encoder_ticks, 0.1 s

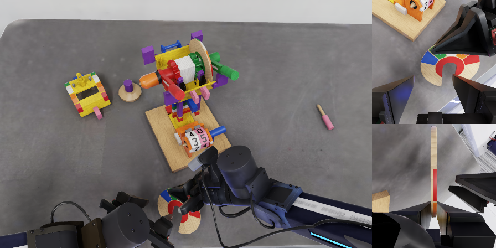R joints 47 80 32 10 -26 24, 192 13 100, 16 82 -55, -64 51 57, 5. L joints -70 64 33 -20 -18 146, 151 46 97, 47 -46 -75, -53 -83 18, 58. Camera 8 -2 700, 51 -2 -86, 0 -100 2
2578,2956,2416,2167,1756,2320,5,1251,2773,2421,1826,1838,3704,58

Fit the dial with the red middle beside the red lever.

2578,2956,2416,2166,1756,2320,0,1249,2760,2428,1794,1832,3690,59
